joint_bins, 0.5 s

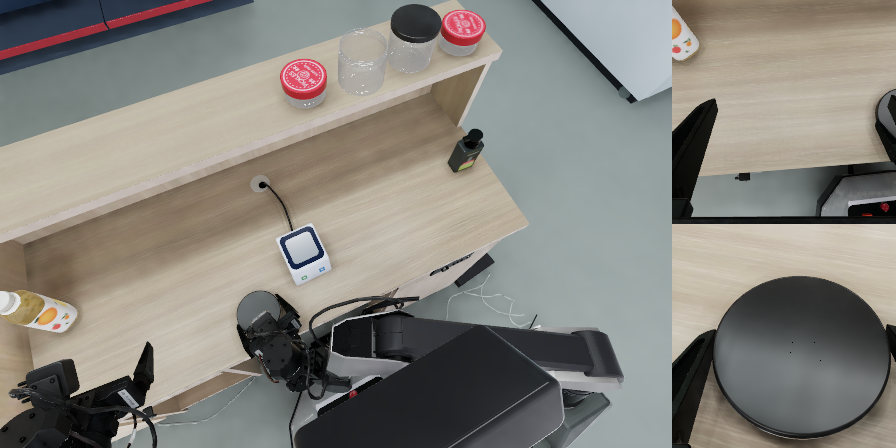R joints 60 167 -88 -67 -47 3, 367 106 21, 91 19 -38, 21 -98 0, 100. L joints 0 79 -21 -37 -5 5, 345 314 260, 81 -11 -58, -13 -99 1, 106. Camera 152 27 846, 36 -20 -91, -48 -88 0

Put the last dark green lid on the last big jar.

101 73 162 144 154 121 142 128 128 128 128 128 128 255
